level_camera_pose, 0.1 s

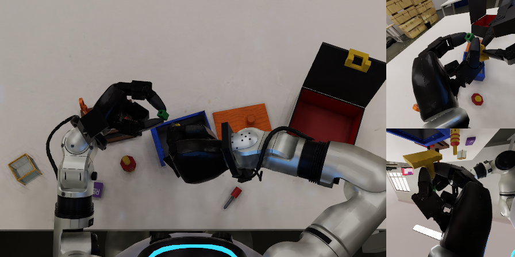R -25 769 262, -36 51 78, -78 30 -55, 11, tips 6 76 128, 5 95 124, -40 44 61. L -63 726 288, 97 -1 -24, -23 14 -96, 12, tips -1 -77 129, -1 -93 130, -41 -42 56. Camera 874, -1 94 34, 100 1 0
R494692316464551578422530445011t500500500i500500500m500500500 L484681322597499476477514404012t500500500i500500500m500500500

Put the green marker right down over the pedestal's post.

R494692316464551578422530445000t500499500i500501500 L486683322597500476476514404000i500499500
